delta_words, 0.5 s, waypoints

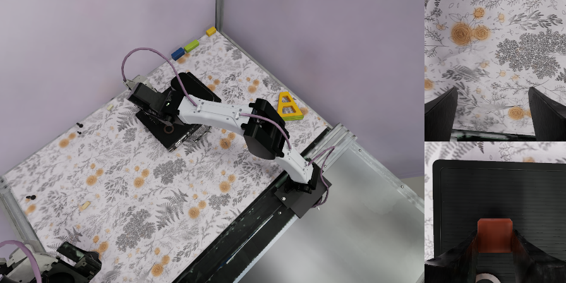R -209 672 334, -48 73 49, 69 -4 72, 31. L -331 567 -143, -41 84 36, 68 1 74, 70. Camera 765, 0 95 31, 100 0 0

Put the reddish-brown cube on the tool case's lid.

R left 10 down 10 near 2 ccw 2 tipleft 2 close 31 L right 0 tipaway 0 open 1
